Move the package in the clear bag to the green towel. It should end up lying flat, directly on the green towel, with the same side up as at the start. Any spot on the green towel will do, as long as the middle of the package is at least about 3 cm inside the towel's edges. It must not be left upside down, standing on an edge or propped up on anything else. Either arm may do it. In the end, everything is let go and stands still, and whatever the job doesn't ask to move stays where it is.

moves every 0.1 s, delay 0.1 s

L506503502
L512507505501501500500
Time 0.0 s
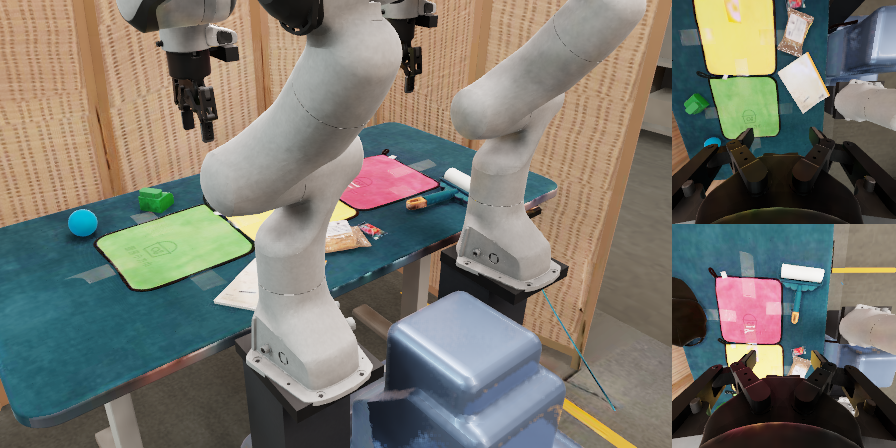C528 R533601588500600499557499418085e601516491 L432602514501600497556497417085e500516418

L527515511502502501500
L542524516503503501500
L560535522505505502500
L571543524507506503500
L576549525509508504500
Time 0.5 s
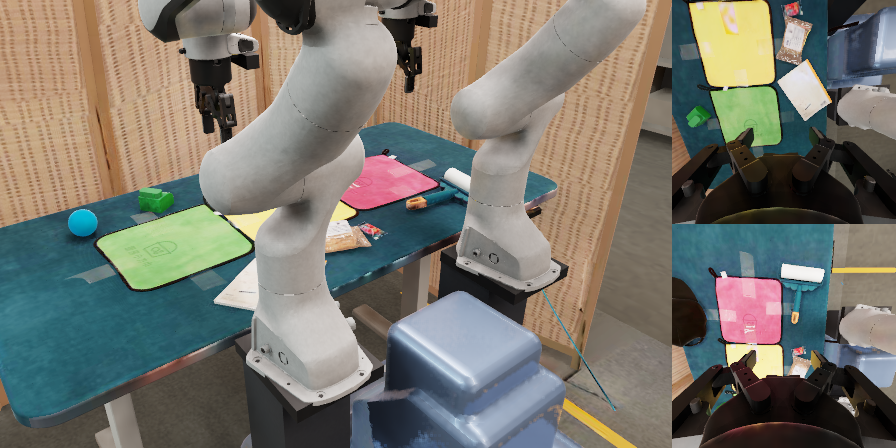C528 R533601588500600499557499418085e601516491 L443607520499600500552500414085e499517417

L577552524510509504500
L575554522511509504500
L573556522511509504500
L570560521510509503500
L567564521508508503500
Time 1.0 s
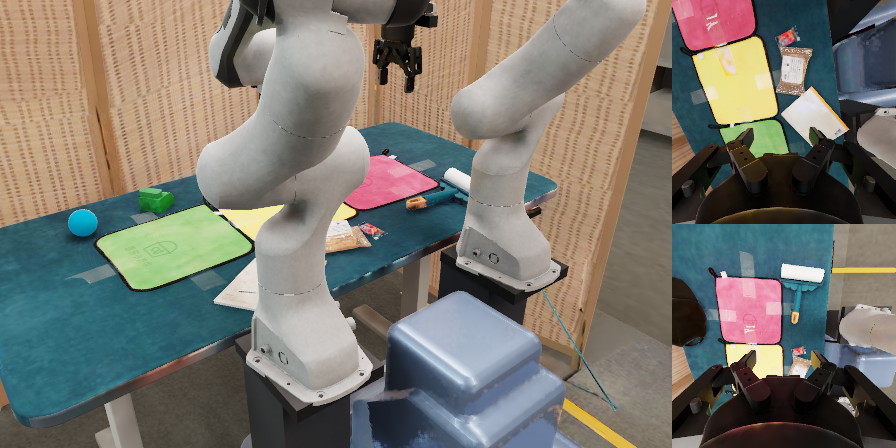C528 R533601588500600499557499418085e601516491 L471625530494599514538516409085e496517416

L560565519506507501500
L555566518504506500500
L545561514502503499500
L537557511500502498500
L525545509
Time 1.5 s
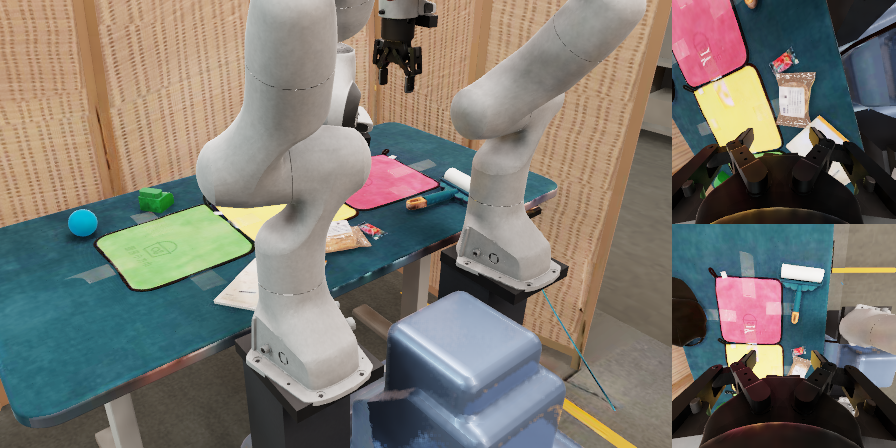C528 R533601588500600499557499418085e601516491 L490644537490596525527527408085e494510436

L519535509498499496500
L513522508499498496500
L509513506499498497500
L506507503499498497500
L504504501
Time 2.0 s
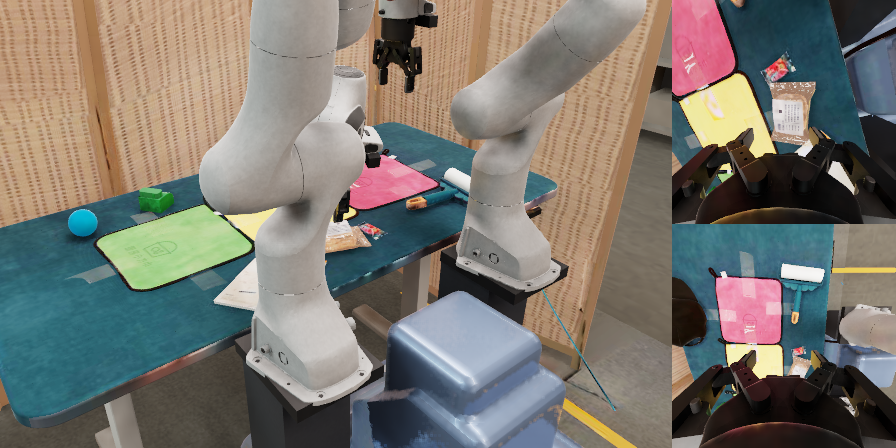C528 R533601588500600499557499418085e601516491 L495654539491597524527526407085e494509454

L503503500
L503503500
L502503500
L502503500
hold
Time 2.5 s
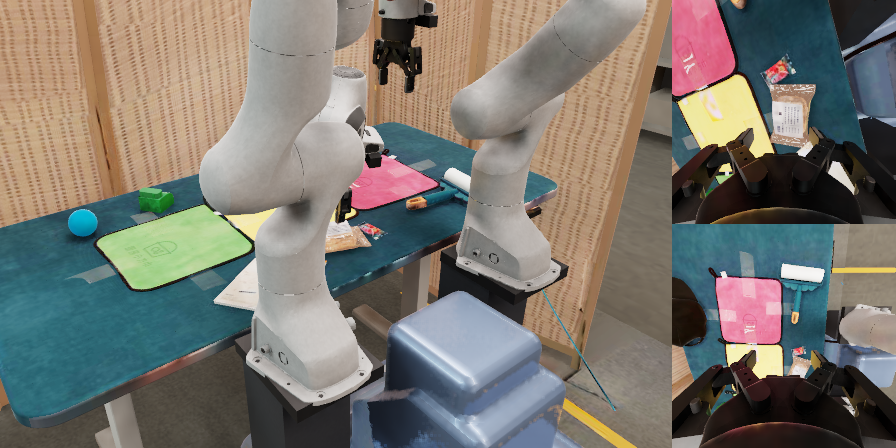C528 R533601588500600499557499418085e601516491 L496655539492597524528525407085e493509455

hold
hold
hold
hold
hold
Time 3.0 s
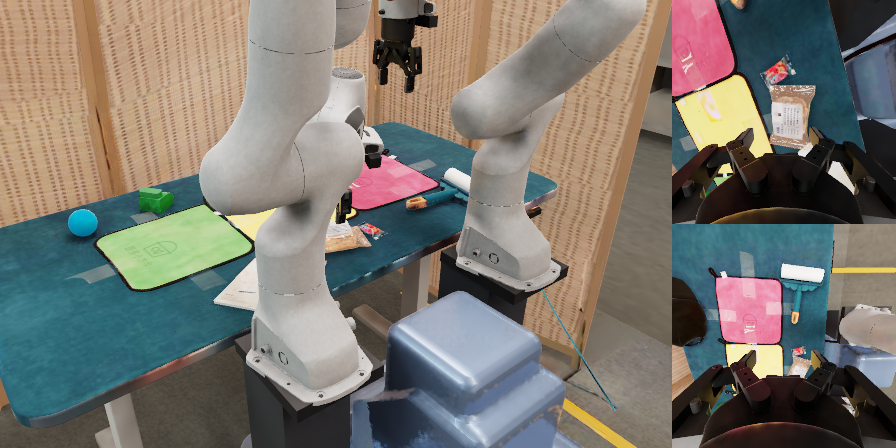C528 R533601588500600499557499418085e601516491 L496655539493597523529524407085e493509457

hold
L499505499
L499510498
L498519498
L498527497500500500500
L499529497e510510541
L499529498e512512542
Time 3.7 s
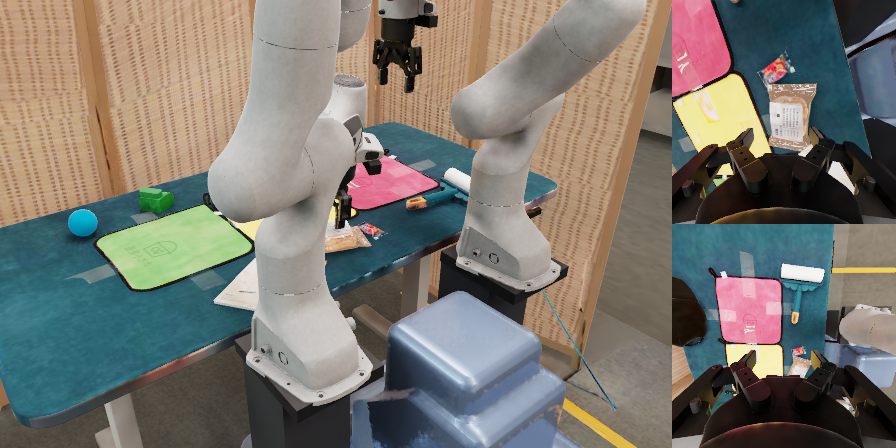C528 R533601588500600499557499418085e601516491 L496659539492597524528526407085e494510462

L500528498e513513541
L499528497e514514539
L497528496e515515537
L495528495e518516535
L492528494498500503500
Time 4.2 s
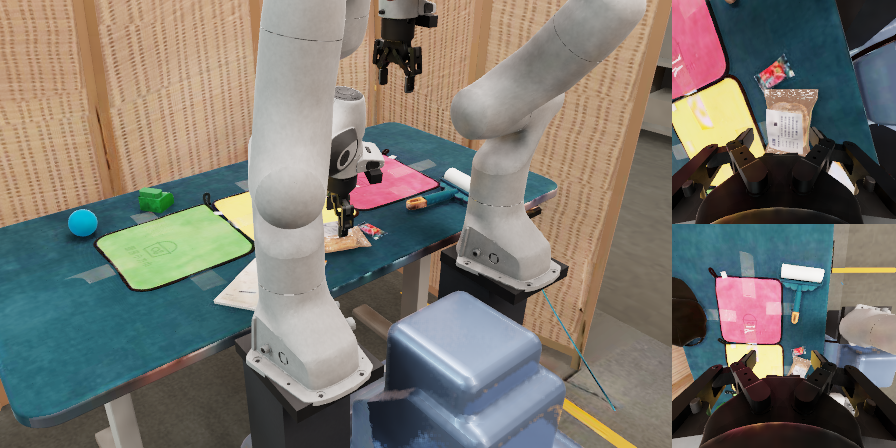C528 R533601588500600499557499418085e601516491 L498664540496596526528526408085e496513471

L490527494498500504500
L490526494498500504500
L491525494498500504500
L491521494497500505500
L490517495497499505500
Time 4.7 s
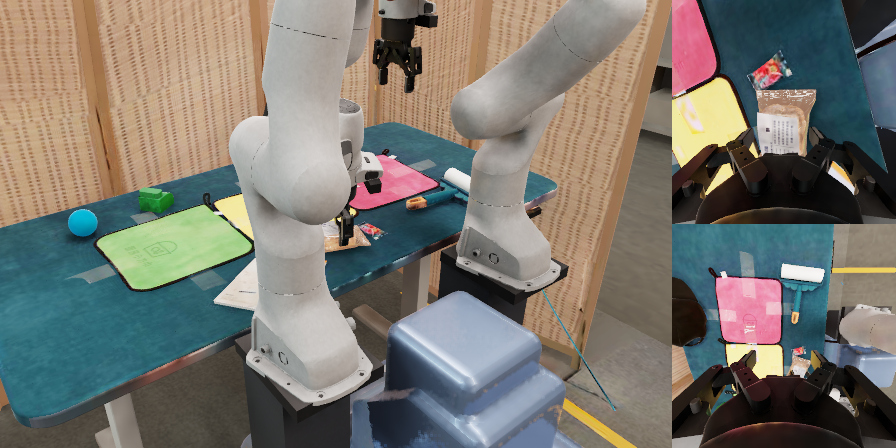C528 R533601588500600499557499418085e601516491 L498670540497596526528526408085e500516479

L491514495498499504500
L491512495498500504500
L491511494498500504500
L491511494498500504500
L492509495498500503500
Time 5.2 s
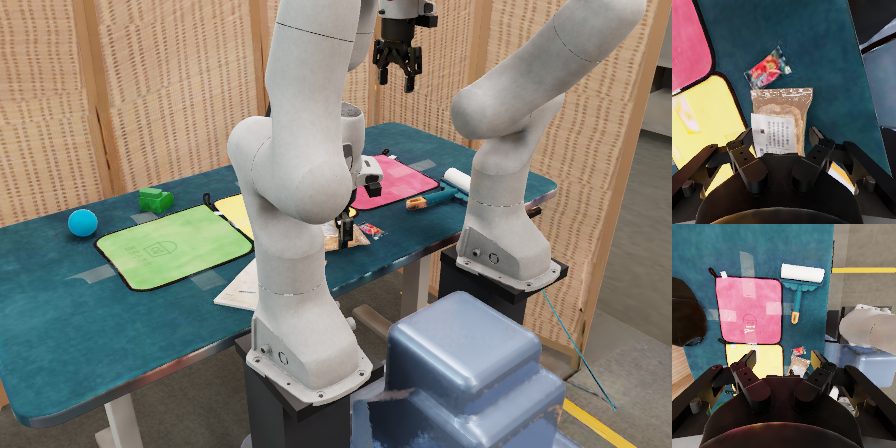C528 R533601588500600499557499418085e601516491 L497672539495597525528526407085e502518481

L495507497
L497504498
L499501498
hold
hold
